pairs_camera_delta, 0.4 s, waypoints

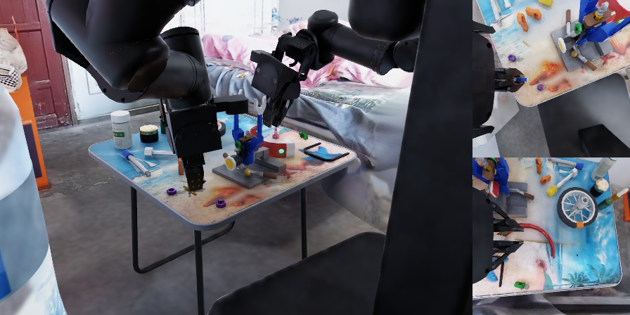R 98 -99 1156, -24 85 47, 73 -16 66, 19. L -88 53 892, 10 89 44, 32 39 -86, 8. Camera 461, 0 -92 -40

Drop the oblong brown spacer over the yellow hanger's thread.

R: position x=-35 y=-1 z=+26 rotation rx=-6.1 ry=+26.9 rz=+4.7 grip=+1 | L: position x=+0 y=+0 z=+0 rotation rx=+0.0 ry=-0.1 rz=+0.1 grip=-8
